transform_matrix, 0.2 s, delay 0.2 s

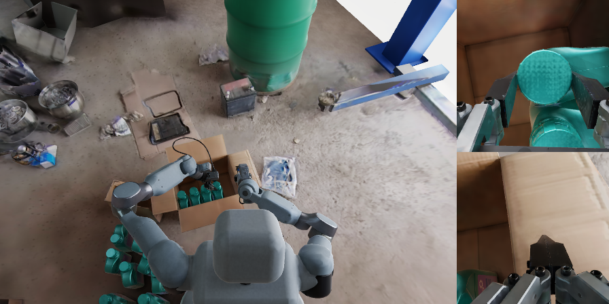R 569 -5 268, 66 9 -75, 13 -99 0, 0. L 514 134 217, 4 -43 -90, -100 -9 0, 48. Camera -105 27 1610, 52 2 -86, 1 -100 -2
right matrix: 0.739 0.134 0.660 0.569 0.097 -0.991 0.092 -0.005 0.666 -0.004 -0.746 0.268; gripper: 0.000
left matrix: 0.084 -0.996 0.042 0.514 -0.899 -0.094 -0.427 0.134 0.429 -0.002 -0.903 0.217; gripper: 0.048

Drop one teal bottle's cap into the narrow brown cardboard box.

right matrix: 0.738 0.133 0.662 0.569 0.099 -0.991 0.089 -0.005 0.668 -0.001 -0.745 0.268
left matrix: 0.084 -0.996 0.042 0.537 -0.899 -0.094 -0.427 0.128 0.429 -0.002 -0.903 0.225; gripper: 0.005
